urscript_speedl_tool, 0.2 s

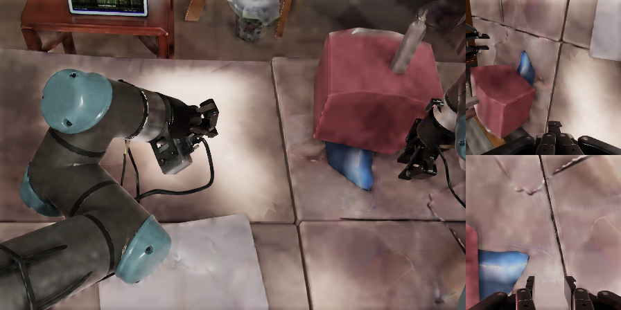R 452 681 502, -4 100 5, -17 4 -99, 38. L 23 573 479, 56 68 47, -71 69 -16, 0. Camera 868, 9 80 59, 99 -11 0

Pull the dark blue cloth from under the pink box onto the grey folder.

speedl(in_tool([0.003, -0.076, 0.160, -0.04, 0.06, -0.20]), a=5) # right
rq_move(146) # right
speedl(in_tool([0.045, -0.122, 0.258, 0.39, 0.03, -0.29]), a=5) # left
rq_move(255) # left
